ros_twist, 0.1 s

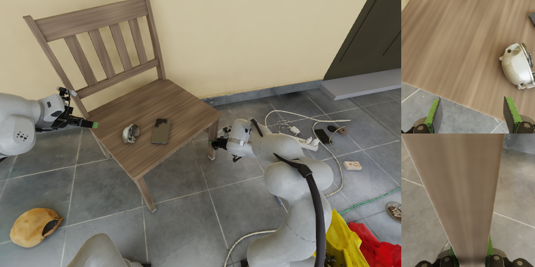R 686 -116 187, 63 59 -51, 67 -74 -3, 30. L 498 452 542, 55 -35 -76, -42 -90 12, 74. Camera -103 10 1146, 66 -4 -75, -3 -100 2

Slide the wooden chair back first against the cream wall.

right_twist: {linear: {x: 0.000, y: 0.000, z: 0.000}, angular: {x: 0.00, y: 0.00, z: 0.00}}
right_gripper: {position: 0.000}
left_twist: {linear: {x: -0.079, y: -0.108, z: -0.018}, angular: {x: 0.05, y: 0.10, z: 0.27}}
left_gripper: {position: 0.064}
